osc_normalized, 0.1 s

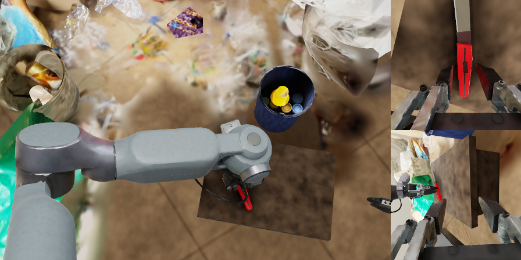R 300 -356 198, 28 82 -50, -5 -51 -86, 50. L 323 -42 145, -4 -8 -100, 41 -91 5, 34. Camera 108 58 1192, 32 3 -95, 9 -100 0

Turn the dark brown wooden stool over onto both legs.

[0.000, 0.000, 0.000, 0.000, 0.000, 0.000, 0.01, 0.000, -0.003, 0.000, 0.000, 0.000, 0.000, 0.21]
